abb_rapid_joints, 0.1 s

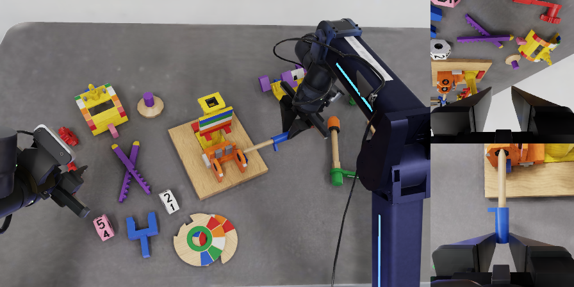R joints 10 135 125 -89 -14 75, 407 -182 78, -22 21 -95, 90 41 -12, 17. L joints -13 49 49 -44 3 29, 258 228 199, 66 -22 -72, 58 76 29, 25. Camera 8 -2 700, 51 -2 -86, 0 -100 2
T_ROB_R: MoveAbsJ [10.1,135.4,124.9,-88.6,-14.4,75.2], vmax, fine, tool0;
T_ROB_R: g_MoveTo 17.2;
T_ROB_L: MoveAbsJ [-13.3,49.3,49.3,-43.6,3.3,28.7], vmax, fine, tool0;
T_ROB_L: g_MoveTo 24.5;

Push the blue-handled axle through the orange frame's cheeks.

T_ROB_R: MoveAbsJ [11.1,136.5,124.4,-87.2,-12.4,75.3], vmax, fine, tool0;
T_ROB_R: g_MoveTo 0.0;
T_ROB_L: MoveAbsJ [-7.0,45.3,48.1,-42.9,4.2,28.7], vmax, fine, tool0;
T_ROB_L: g_MoveTo 25.1;
